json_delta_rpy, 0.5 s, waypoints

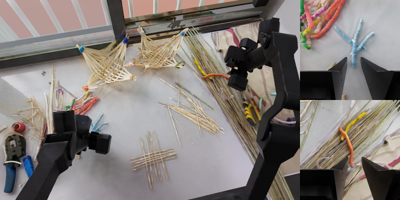R 490 -395 76, 31 18 -93, 83 -53 17, 27. L 364 172 18, 38 -16 -91, -38 -92 0, 27. Camera 149 -4 753, 39 -8 -92, -21 -98 0

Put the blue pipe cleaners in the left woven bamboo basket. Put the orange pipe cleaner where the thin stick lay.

{"right": {"position": {"x": 4.9, "y": -0.2, "z": -23.4}, "rotation": {"roll": 0.3, "pitch": 1.3, "yaw": 2.6}, "grip": 0.33}, "left": {"position": {"x": -0.6, "y": -0.6, "z": 0.3}, "rotation": {"roll": 0.0, "pitch": 0.0, "yaw": 0.6}, "grip": 0.00}}
